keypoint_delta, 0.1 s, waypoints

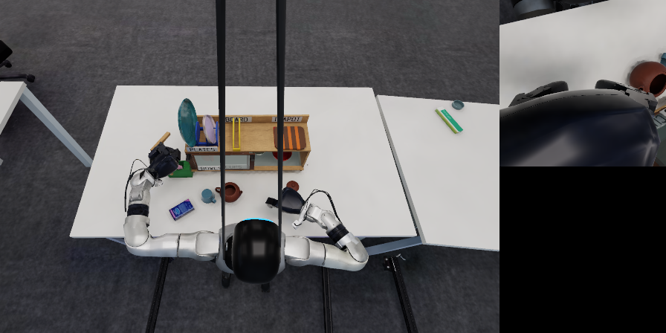R 118 935 315, -36 93 10, -91 -37 20, 31, tips -20 60 119, -20 106 119, -53 46 56. L -295 787 480, -33 22 92, 94 7 33, 12, tips 6 75 121, 11 102 120, 51 52 62. Camera 1049, 2 89 46, 100 -2 0

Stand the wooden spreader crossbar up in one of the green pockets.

R499500499506501500494496502t500501500i500500500 L490499515470480495493480499i500501500
